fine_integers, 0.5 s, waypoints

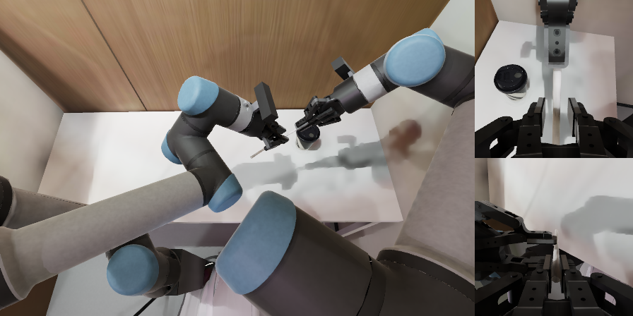R 348 -193 342, -13 70 -71, 12 -70 -71, 9. L 338 -137 310, 12 -70 -70, -99 -17 0, 24. Camera -14 -31 869, 45 2 -89, 0 -100 -2
34838,-19292,34218,-23486,-2040,894,869,33754,-13748,31044,19264,-16179,8023,2358

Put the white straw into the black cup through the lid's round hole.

36035,-20268,34025,-24270,-2114,815,885,33565,-12822,31890,19275,-16182,8002,2361
